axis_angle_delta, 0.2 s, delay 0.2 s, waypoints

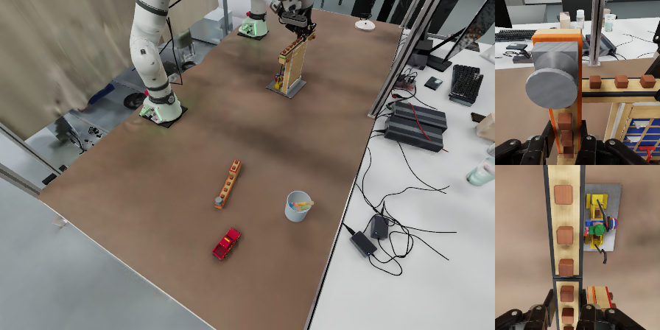R 500 47 281, 2 28 -96, -100 9 0, 31. L 465 167 253, 85 -11 -52, -12 -99 1, 32. Camera 850 -1135 850, -29 50 -82, 87 49 -1

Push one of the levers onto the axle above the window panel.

right position: -0.7 0.0 -0.9; rotation: -0.55 0.53 0.64 0.6; gripper: 0.0
left position: 0.4 -0.1 0.2; rotation: -0.72 -0.58 -0.37 0.1; gripper: 0.0
